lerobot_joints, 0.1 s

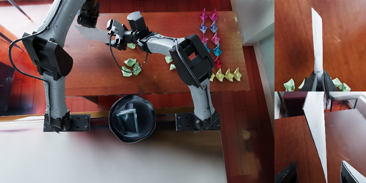R joints 36 133 83 17 -39 -22, 400 117 130, 15 89 -42, 99 -17 0, 51. L joints -21 132 133 -93 -12 -101, 417 186 221, 5 20 -98, 98 -18 1, 8. Camera 2 3 867, 18 -3 -98, -1 -100 3
{"right_j1.pos": 36.4, "right_j2.pos": 132.8, "right_j3.pos": 83.1, "right_j4.pos": 17.0, "right_j5.pos": -38.9, "right_j6.pos": -22.4, "right_grip.pos": 52, "left_j1.pos": -21.1, "left_j2.pos": 131.5, "left_j3.pos": 133.1, "left_j4.pos": -92.9, "left_j5.pos": -12.0, "left_j6.pos": -100.7, "left_grip.pos": 8}

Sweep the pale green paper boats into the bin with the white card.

{"right_j1.pos": 37.4, "right_j2.pos": 135.0, "right_j3.pos": 86.6, "right_j4.pos": 15.9, "right_j5.pos": -37.6, "right_j6.pos": -21.1, "right_grip.pos": 51, "left_j1.pos": -21.1, "left_j2.pos": 131.4, "left_j3.pos": 132.8, "left_j4.pos": -93.9, "left_j5.pos": -12.0, "left_j6.pos": -100.8, "left_grip.pos": 0}
